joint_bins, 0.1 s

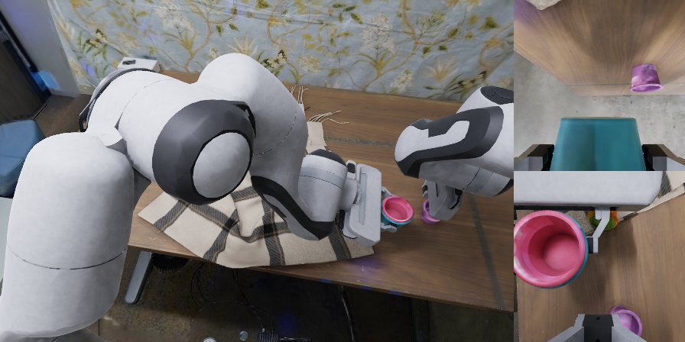R joints 10 3 -18 -142 4 146 -52, 474 -320 178, 2 1 -100, 100 -7 2, 0. L joints -19 38 -21 -114 -106 129 20, 432 -251 129, -7 -96 -26, 100 -8 0, 65. Camera -6 -2 807, 60 10 -80, 17 -99 0

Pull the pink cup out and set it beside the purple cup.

130 123 131 123 126 129 134 6 128 128 128 128 128 128 128 198
